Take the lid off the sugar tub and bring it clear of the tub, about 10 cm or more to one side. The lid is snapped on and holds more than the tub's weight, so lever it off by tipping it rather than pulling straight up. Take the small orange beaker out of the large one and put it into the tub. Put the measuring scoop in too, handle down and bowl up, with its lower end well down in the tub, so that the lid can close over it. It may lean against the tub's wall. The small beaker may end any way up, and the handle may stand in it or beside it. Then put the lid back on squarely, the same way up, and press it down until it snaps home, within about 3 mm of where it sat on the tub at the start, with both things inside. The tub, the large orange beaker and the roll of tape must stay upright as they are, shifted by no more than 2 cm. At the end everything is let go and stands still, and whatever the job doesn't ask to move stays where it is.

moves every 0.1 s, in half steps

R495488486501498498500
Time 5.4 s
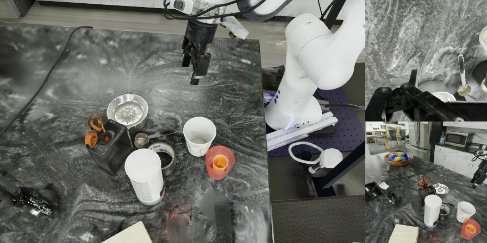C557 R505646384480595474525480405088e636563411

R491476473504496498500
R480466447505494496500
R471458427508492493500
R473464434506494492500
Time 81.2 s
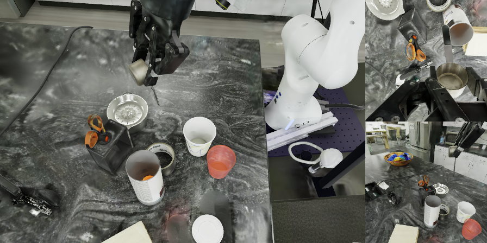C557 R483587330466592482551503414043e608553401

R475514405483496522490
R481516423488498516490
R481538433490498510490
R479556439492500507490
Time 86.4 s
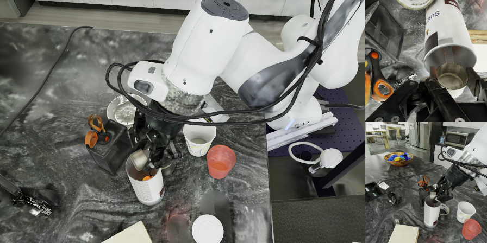C557 R479633313459588476553501415043e600553396

R492526491
R493526490
R493522490
R493516490
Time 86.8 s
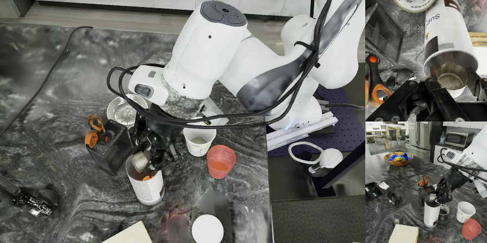C557 R479635313459588476552501415043e599553395

R492512491
R492510491
R493508492
R496508495
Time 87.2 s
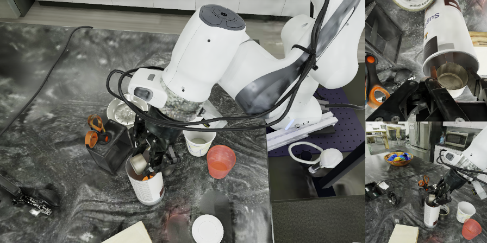C557 R478637312458587475553501415043e598553395

R498504496
R498500499502500501514
R499500502502500501506
R499500502502500501506
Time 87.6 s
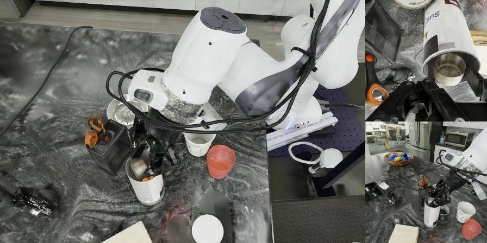C557 R478637311458587475553501415048e598553395

hold
R502504504
R502504504
R502504504
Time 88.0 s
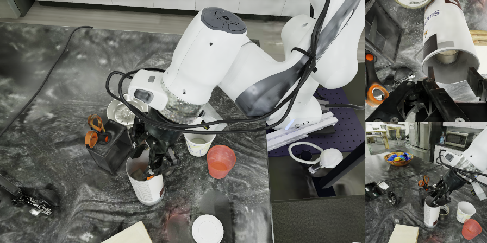C557 R478637311457587475553502415048e598553394

R502504504
R502504504
R503502502
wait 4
R506482502
R509462505
R525438497501500496500
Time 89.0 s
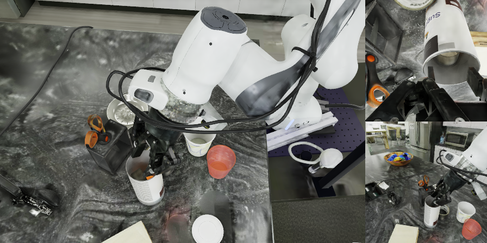C557 R478636312458588476553502415048e599553395

R540416488502498494500
R559422470505496491540
R575438452504494488540
R581458441507492485537
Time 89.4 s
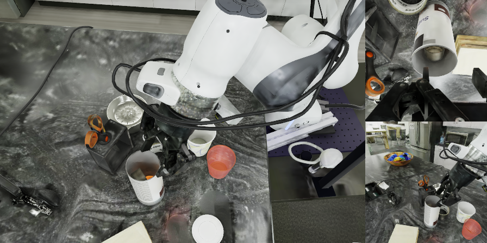C557 R487629309462590480555504416065e603553396

R580482438506490482527
R576496437507490480518
R573504438509490479509
R567518436508490476500
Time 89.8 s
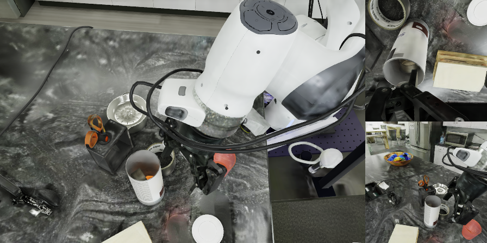C557 R499630302471594485559506419088e604553395

R564532433510490475500
R558540434510490475500
R550554438510490475500
R542562442510490475500
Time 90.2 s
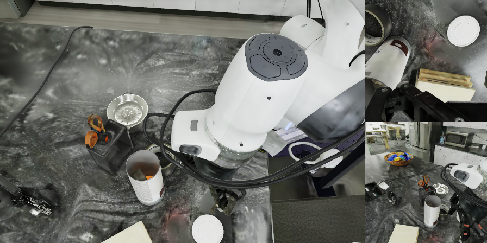C557 R509638296482598491563505423088e599553392

R537566445510490475500
R529572452508490476500
R524576456509490479500
R516568462507490480500
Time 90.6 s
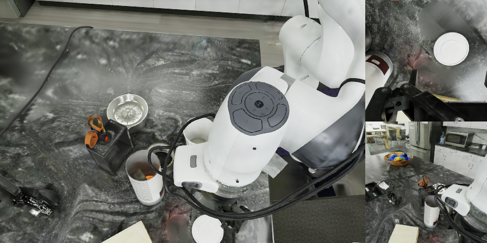C557 R515651292493600497567503426088e590554387

R510566467507492485500
R503558470505492486500
R501550473505494491500
R498540473502496494500
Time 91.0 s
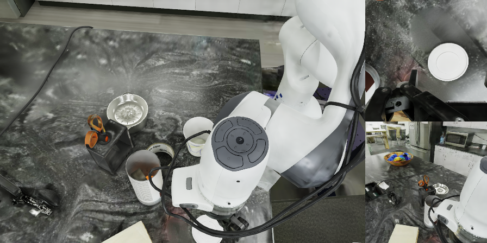C557 R517662291500600502569501428088e583555383

R495532474
R492524474
R491518473
R491512473493500502500
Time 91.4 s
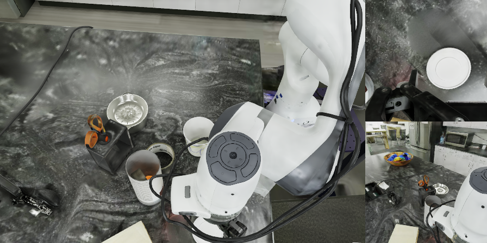C557 R518667290501600503570501428088e580556381

R490510474493500502500
R491512475493500502500
R491514478493500502500
R491516478495500504500
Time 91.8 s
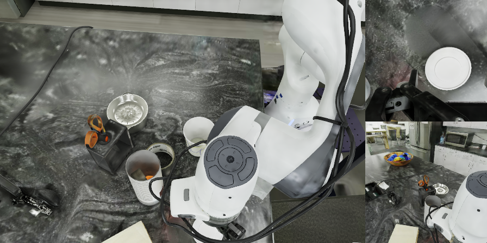C557 R518669290502600503570501428088e579557380

R492512481495500504500
R492506481495500504500
R493502482495500504500
R493498482495500504500
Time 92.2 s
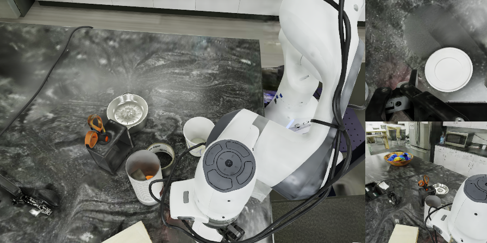C557 R518670289502600503570501428088e578557380

R493496482495500504500
R493496482493498502500
R494498485495500504500
R495500491
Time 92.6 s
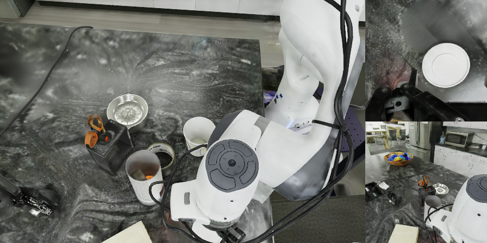C557 R517670287501600501570500429088e578557380

R495500496
hold
hold
hold
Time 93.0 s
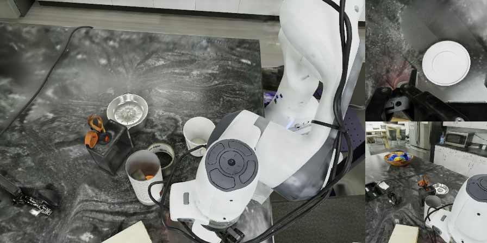C557 R517670287500600501570500428088e578557379

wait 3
R500518500
R500532500
R500536500
R499538502
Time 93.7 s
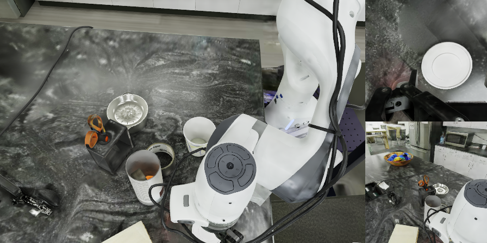C557 R517673287500600500570500428088e576558379

R499534502
R499528502
R499524502
R499520502
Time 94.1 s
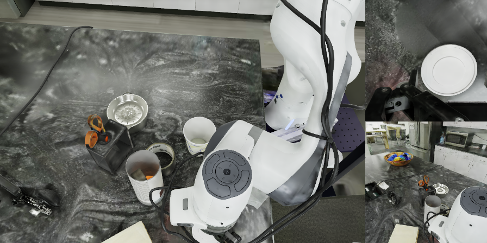C557 R516678287501600500570500428088e574559377

R500518503
R500518503
R500518503
R499514502
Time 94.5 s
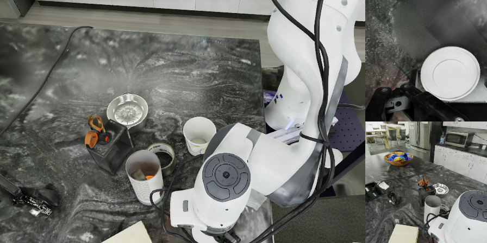C557 R517681287501600500570500428088e573559377

R499508502
R499504502
hold
hold
hold
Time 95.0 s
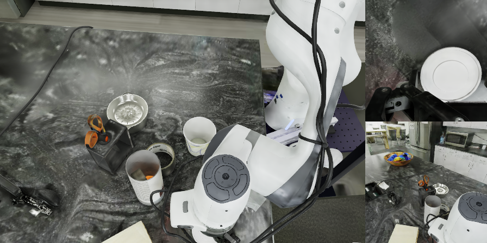C557 R517681287501600500570500428088e573560377

R500500503500500500460
R500500503500500500460
R500500503500500500460
R500500503500500500460
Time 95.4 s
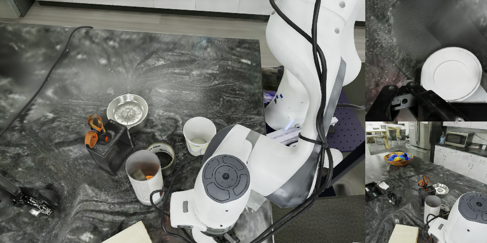C557 R516681287500600500570500428078e573559377

R500500503500500500460
R500500503500500500460
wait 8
R502478501
R502456501
R500418503
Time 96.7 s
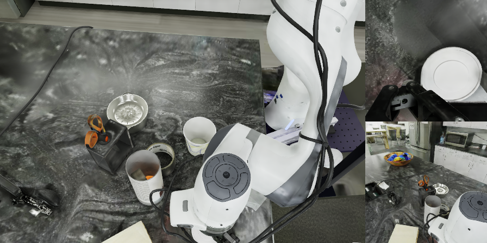C557 R516680287499600500570500428078e574559377

R500386503501504498490
R501352506501506496490
R498330506501510496490
R489324511501510496490
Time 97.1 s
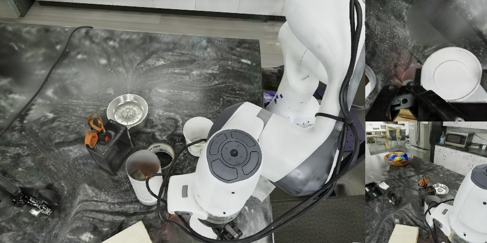C557 R514662288498600500566502425078e581556381

R482324517500512493490
R469334524500514493490
R457344530499514492490
R437366542500514490490
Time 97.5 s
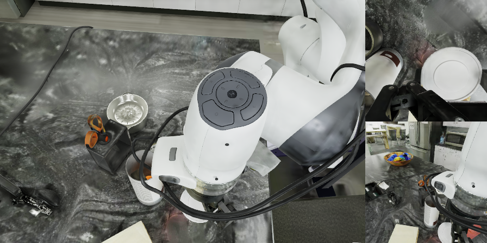C557 R508638293496600501560503420078e586554386

R421384553500514490490
R417422552499510489490
R419452549499506489490
R427476539499504489490
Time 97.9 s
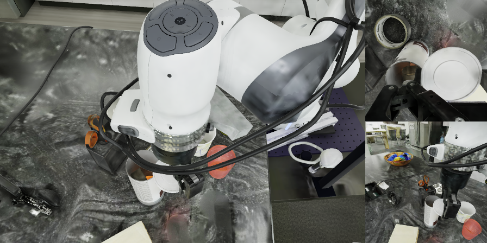C557 R495627304496600500553503415078e584554387

R432496533499502489490
R439508526500500490490
R446510521500498490490
R464504508499496492490
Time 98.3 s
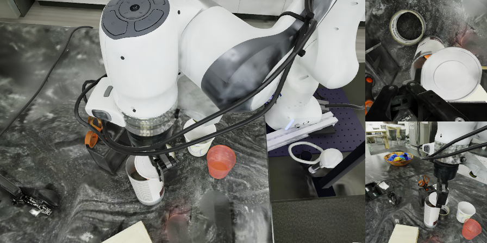C557 R486629310498600501550502414078e580555387

R470504502500496493490
R473506499499494494490
R473506499499494494490
R472506501498494496490
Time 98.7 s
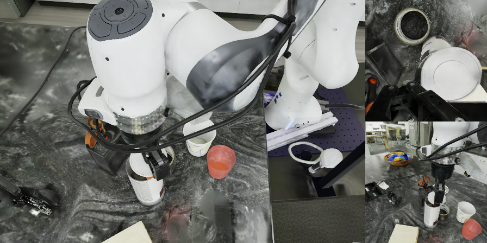C557 R483631312499600501550501414078e578556387

R473504499498494496490
R478506493
R481508488
R485510486
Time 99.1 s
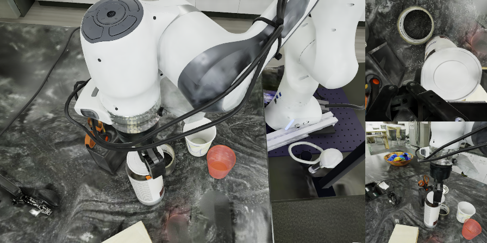C557 R481633314500600501551501414078e577556386

R485512486
R487510487
R490506490
R492500491
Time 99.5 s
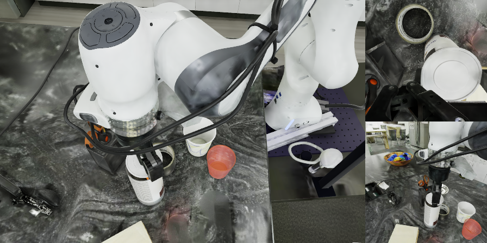C557 R480635313500600501551500414078e576556386

R492498491
R492496491
R492496491
R493496492
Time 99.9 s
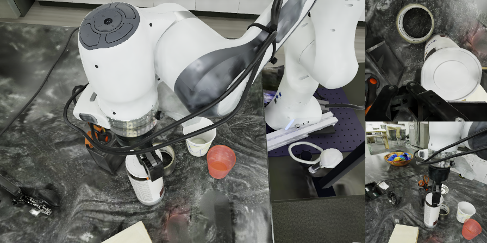C557 R480635313500600501552500414078e576556386

R493496492
R493496492
R498498493
R501498496
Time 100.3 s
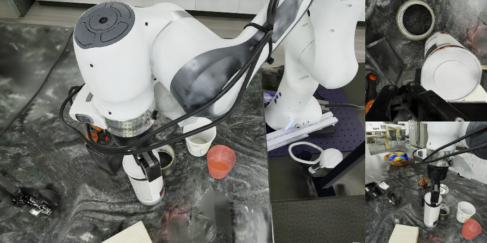C557 R479635312500600500553500415078e575557386

R504500498
R506498499
R506498502
R506498502
R506500502
R506500502
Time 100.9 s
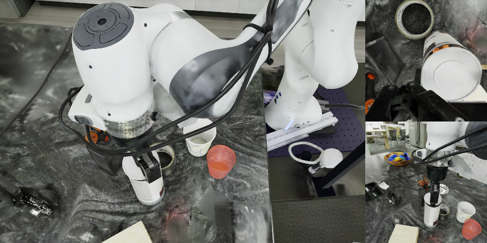C557 R479635312500600500553500415078e574557385

R506500502
R504498501
hold
hold
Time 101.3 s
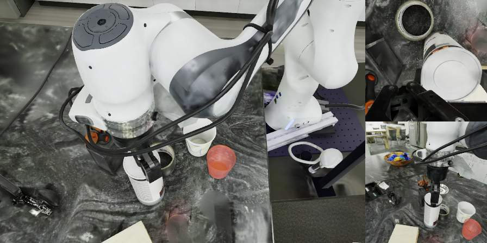C557 R479635312501600500553500415078e574557385

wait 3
R500506500
R500512500
R500518500
R500524500
R502532501
R502538501
R502542501
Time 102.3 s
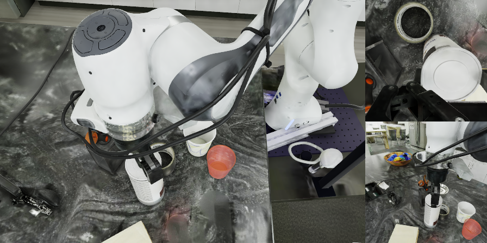C557 R480637312502600501553499415078e574557385

R500544500
R502548501
R505556504
R505558504
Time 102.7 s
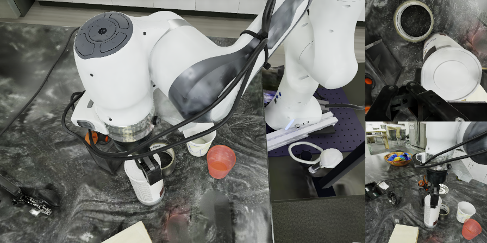C557 R479638312501600500553499415078e574557385

R506560505
R508554503
R508554503
R504528501
R500502497
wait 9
R500502497502502501514
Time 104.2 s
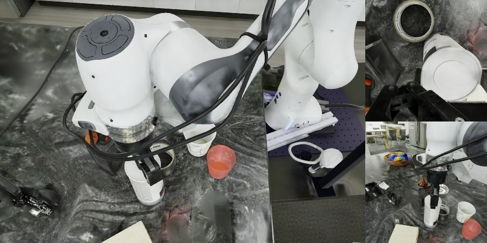C557 R479639312501600500553499415078e574557385

R500502497502502501510
R500502500502500501510
R499502502502500501505
R495502506
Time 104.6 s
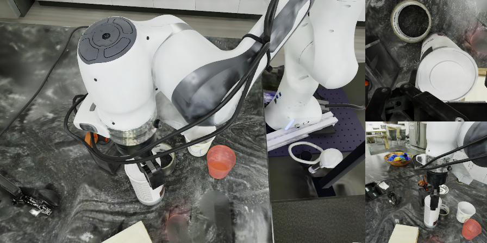C557 R480639311501600500552499415088e574557385

R494502508
R495502506
R495502506
R496500505
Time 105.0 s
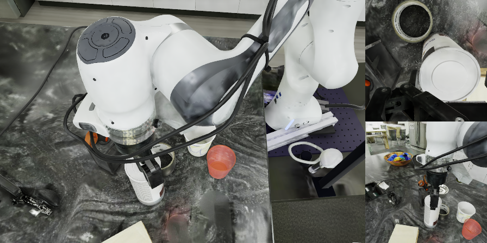C557 R479639312501600500552500415088e574557385

hold
hold
R500486500
R500472500
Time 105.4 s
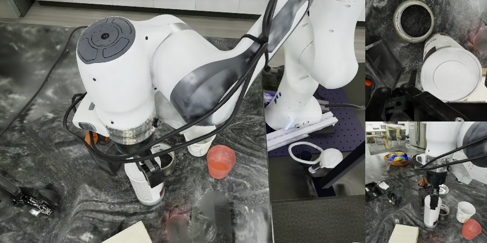C557 R479639312501600501552500415088e574557385

R503450502
R508432506
R514424511
R520422513
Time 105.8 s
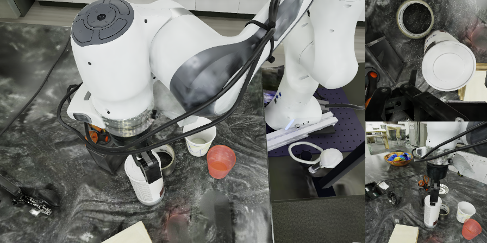C557 R479632312500600500552500415088e575557386

R520432513
R520442513
R517460508
R515476507
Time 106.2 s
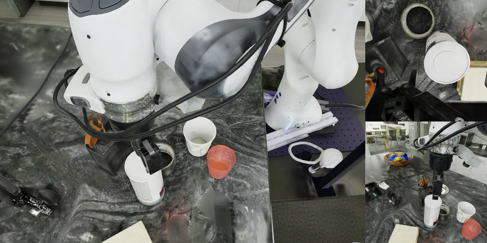C557 R480625313499600501552501414088e577556386

R512486504
R512490504
R512490504
R513490503
